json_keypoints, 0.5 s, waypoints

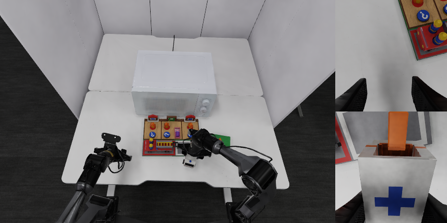R 246 -90 110, 1 5 -100, -22 -97 -5, 54. L 226 260 192, 52 -11 -85, -21 -98 0, 50. Camera -93 47 1073, 52 -1 -85, 2 -100 2
{"right": {"points": [244.7, -95.5, 229.9, 253.8, -53.7, 111.8, 237.3, -125.7, 108.2]}, "left": {"points": [164.0, 273.2, 294.0, 218.7, 225.9, 192.0, 233.3, 294.3, 192.1]}}

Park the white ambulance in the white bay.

{"right": {"points": [289.4, -119.6, 224.8, 320.4, -88.6, 108.8, 265.7, -118.1, 103.1]}, "left": {"points": [164.0, 273.2, 293.9, 218.8, 226.2, 191.9, 233.4, 294.2, 192.1]}}
